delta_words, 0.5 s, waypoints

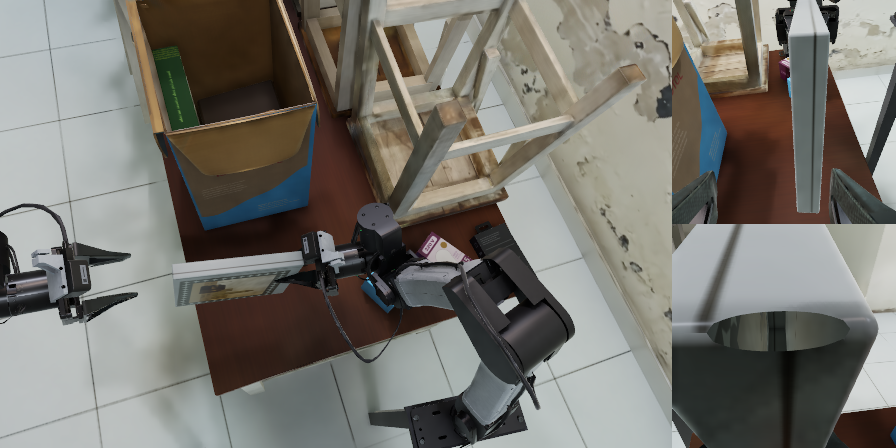R -16 784 230, -97 17 -17, -18 -3 98, 22. L -251 716 198, 89 33 31, 29 12 -95, 58. Camera 1075, 9 92 38, 100 -10 0

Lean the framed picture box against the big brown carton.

R left 8 down 5 away 17 tipaway 7 cw 2 tipright 14 close 22 L left 68 down 4 away 9 tipnear 10 ccw 12 tipleft 3 open 1
